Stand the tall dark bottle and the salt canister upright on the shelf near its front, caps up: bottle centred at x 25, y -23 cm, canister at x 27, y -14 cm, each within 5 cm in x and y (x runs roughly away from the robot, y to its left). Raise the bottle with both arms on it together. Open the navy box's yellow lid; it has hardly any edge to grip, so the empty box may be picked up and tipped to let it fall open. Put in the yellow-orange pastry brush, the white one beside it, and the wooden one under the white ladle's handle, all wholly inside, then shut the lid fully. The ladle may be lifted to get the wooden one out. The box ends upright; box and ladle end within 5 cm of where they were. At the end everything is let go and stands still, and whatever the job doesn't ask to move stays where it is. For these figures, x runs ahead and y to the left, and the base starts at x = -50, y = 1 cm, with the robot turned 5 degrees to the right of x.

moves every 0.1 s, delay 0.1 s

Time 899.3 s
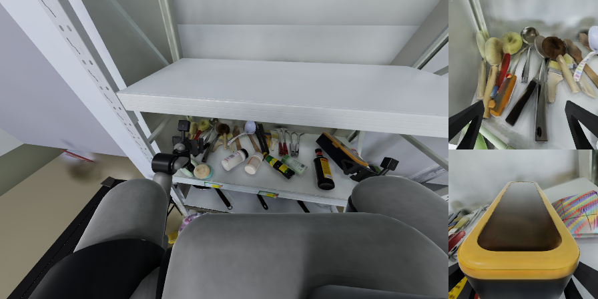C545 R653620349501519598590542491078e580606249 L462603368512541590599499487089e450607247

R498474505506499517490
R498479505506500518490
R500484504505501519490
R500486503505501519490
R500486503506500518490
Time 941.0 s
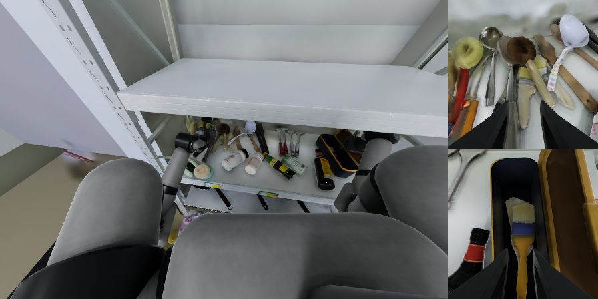C546 R654610368511578561598499483027e591583279 L485601386531550581593501464034e447594270

L527502519498508501500
L533504522496509501500
L521495516499506500500
L521496517499506501500
L527503519498508502500
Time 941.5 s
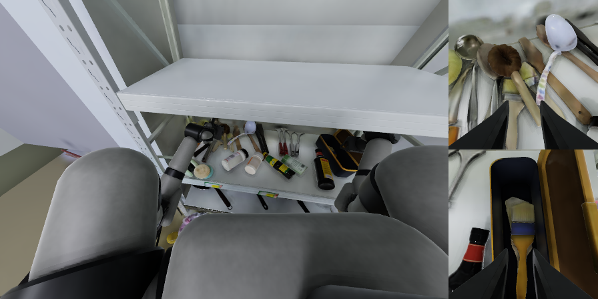C546 R654610368511578561598499483027e591583279 L495603394538555575589501454034e450588282

L534505522496510503500
L522496516499506501500
L519501516499506506500
L521512517498508510500
L521513513497508509500
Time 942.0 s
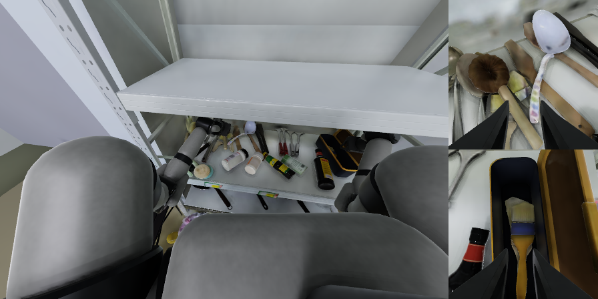C546 R654610368511578561598499483027e591583279 L506610403541564565582506443034e454579292

L517506512500506509500
L512510510500506511500
L512514507498506511500
L507507504499503506500
L508501505500503504500
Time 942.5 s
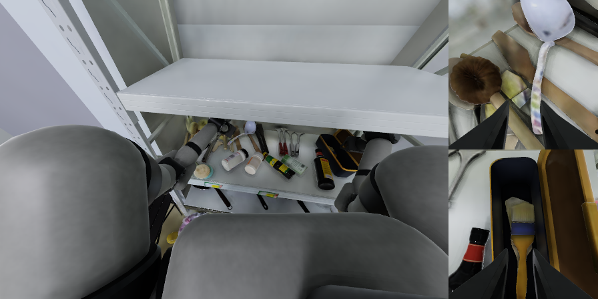C546 R654610368511578561598499483027e591583279 L510615407535571561575517437034e460571300

L507505504500503505500
L508507503499503506500
L508505502500503505500
L508503503500503504500
L507504503500503504500
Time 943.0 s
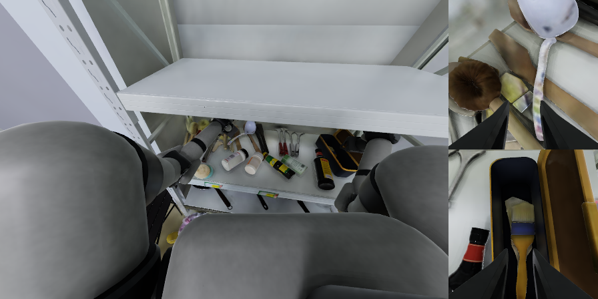C546 R654610368511578561598499483027e591583279 L512618409531574560572523434034e464568303

L506505502499503504500
L506503501499503503500
L505500501
L504498500
L504499499
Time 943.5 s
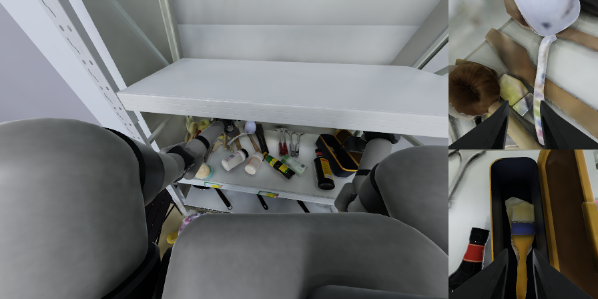C546 R654610368511578561598499483027e591583279 L513620410529576558569526432034e467565305

L503500499
L502500499
L502499500
L502499500
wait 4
L504506501501501500500
L507513502502503501500
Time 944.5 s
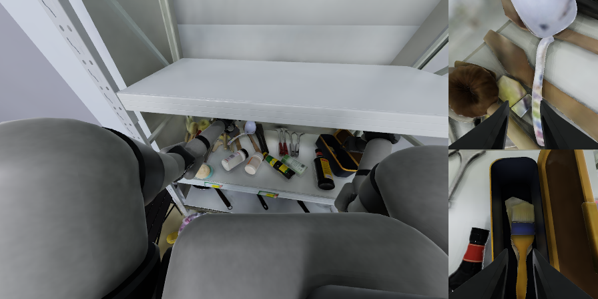C546 R654610368511578561598499483027e591583279 L514620410530576558568527431034e468565305

L508522501502503501500
L507527500501502501500
L504531498
L500528499
L499516500500499499491
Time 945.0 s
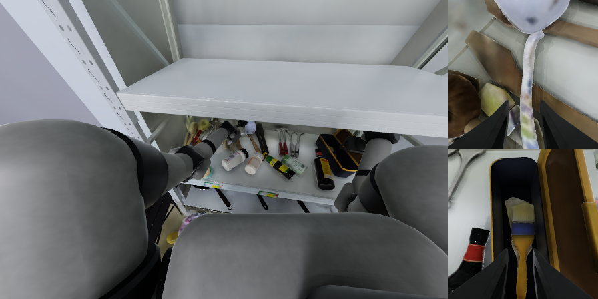C546 R654610368511578561598499483027e591583279 L517632411531575559564530429034e473565305

L499506500499499499491
L498502500499499500495
L496502501
L496503500
L496502500
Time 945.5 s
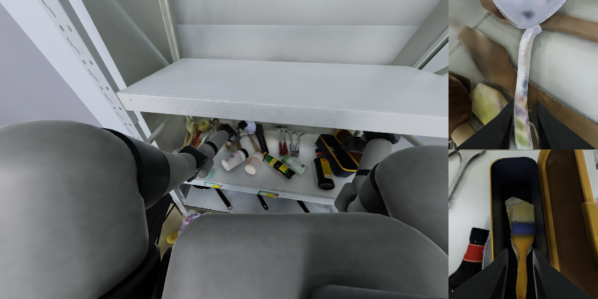C546 R654610368511578561598499483027e591583279 L518633411531575559564529429024e475565305

L496501500500499500494
L498500500500499500494
L498500500500499500491
L500500500500500499494
L500495500500500500491
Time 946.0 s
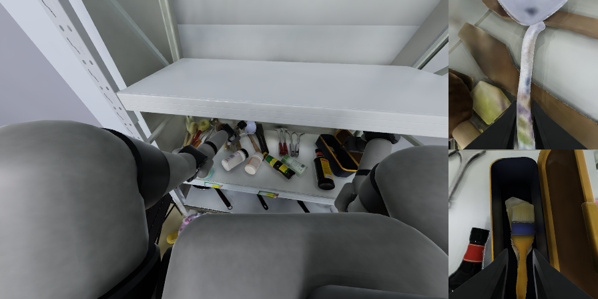C546 R654610368511578561598499483027e591583279 L517633411531575559564529429015e475566305

L500490500499499502492
L507491495499492502493
L515492491500487501493
L524495487501485500490
L524500484500484500490
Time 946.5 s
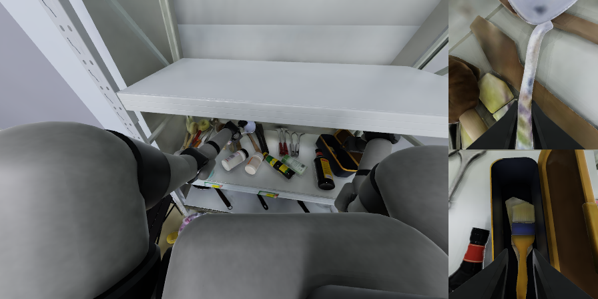C546 R654610368511578561598499483027e591583279 L519630408518577562575530441014e478568304

L523500484500484499490
L521497487501483498490
L516502491502489498490
L511509495503496498490
L502509498502499499521
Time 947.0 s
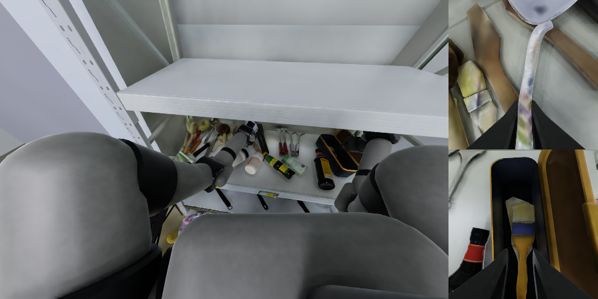C546 R654610368511578561598499483027e591583279 L528632403507575566586528458014e488572301

L498506499500499500521e503506496
L499499501501499501517e503503497
L503498500
L505498499
L503498500
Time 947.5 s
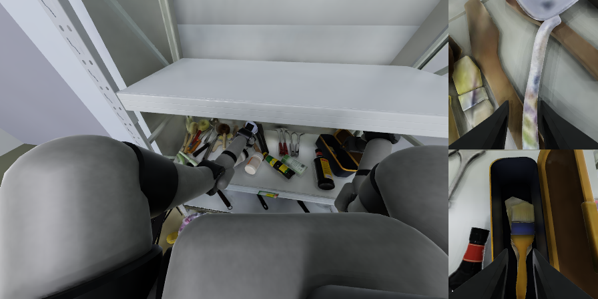C546 R654610368511578561598499483027e591583279 L526634402505575566587529460034e488574300

L502498500
L501487498
L498477496
L495465494
L489461491
